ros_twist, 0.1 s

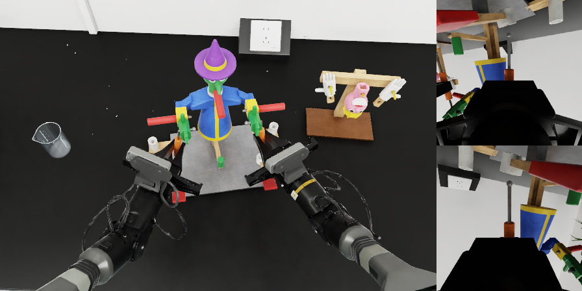R 532 -115 144, 89 44 -10, -45 88 -13, 13. L 511 63 145, 92 -37 -15, 39 91 12, 13. Camera 135 -4 824, 49 -2 -87, -3 -100 1

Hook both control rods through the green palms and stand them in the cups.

right_twist: {linear: {x: 0.001, y: 0.000, z: -0.036}, angular: {x: 0.00, y: 0.00, z: 0.00}}
right_gripper: {position: 0.000}
left_twist: {linear: {x: -0.003, y: 0.001, z: -0.033}, angular: {x: 0.00, y: 0.00, z: 0.00}}
left_gripper: {position: 0.000}
